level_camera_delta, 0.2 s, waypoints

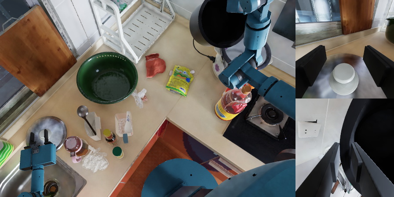R 296 582 678, -10 69 72, 1 72 -69, 16. L -515 990 226, -22 14 97, 97 0 23, 56. Camera 1074, 0 92 38, 100 0 0

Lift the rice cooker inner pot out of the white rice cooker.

R439503469499498501484 L500500500500500500501
